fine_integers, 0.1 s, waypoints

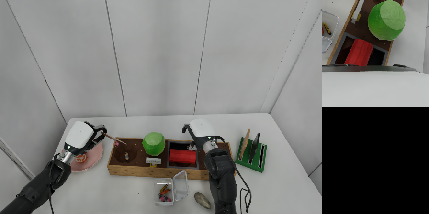R 526 -78 174, 21 55 -81, 90 21 37, 58, tips -62 113 176, -56 194 166, -41 122 106, -58 127 97, -85 124 93. L 552 271 187, 61 -42 -67, 55 -39 74, 4, tips -7 148 176, -6 170 178, 5 124 115, 24 129 113, 45 130 116. Camera 13 36 834, 74 -1 -68, -2 -100 -1
52618,-7814,17390,-16597,-23138,-8900,5793,-6230,11319,17565,-5582,19350,16628,-4070,12206,10577,-5837,12672,9704,-8520,12378,9265,55156,27054,18678,20913,10918,4881,412,-732,14820,17622,-587,16955,17832,469,12374,11468,2351,12948,11268,4459,13001,11631

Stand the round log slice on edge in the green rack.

52833,-7219,17790,-16178,-22825,-9289,2957,-6162,11723,17524,-5528,18860,16659,-4070,12206,10577,-5837,12672,9704,-8519,12378,9264,55346,26649,18678,20461,11023,4428,0,-730,14805,17631,-586,16970,17837,469,12374,11468,2351,12948,11268,4459,13001,11631
